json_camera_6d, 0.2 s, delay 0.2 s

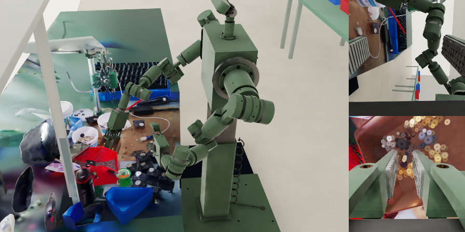R -342 165 1973, -36 89 30, 55 -6 84, 18. L -97 73 1685, -28 -40 87, 1 -91 -42, 83. Base. Head 0 55. Camera 1288, 0 -83 -56
{"right": {"position": [-0.342, 0.165, 1.973], "rotation": [-0.759, -0.459, 0.462, 0.546, -0.062, 0.836], "gripper": 0.018}, "left": {"position": [-0.097, 0.073, 1.685], "rotation": [-0.961, 0.110, -0.255, 0.006, -0.909, -0.416], "gripper": 0.083}, "base": [0.000, 0.000, 0.000], "head": [0.000, 0.958]}

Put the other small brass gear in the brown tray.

{"right": {"position": [-0.327, 0.120, 1.953], "rotation": [-0.761, -0.455, 0.463, 0.544, -0.059, 0.837], "gripper": 0.021}, "left": {"position": [-0.097, 0.073, 1.685], "rotation": [-0.961, 0.110, -0.255, 0.006, -0.909, -0.416], "gripper": 0.085}, "base": [0.000, 0.000, 0.001], "head": [0.000, 0.958]}
